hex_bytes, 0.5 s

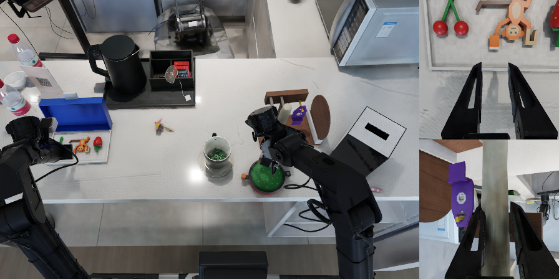R 211 777 472, 29 63 72, -92 -2 39, 23. L -464 843 417, -4 88 47, 100 1 7, 23. Camera 918, 0 88 48, 100 0 0

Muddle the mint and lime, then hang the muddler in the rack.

7BC8418B282F7B17BDFFF7DF7FAA5080B7E2809C6D
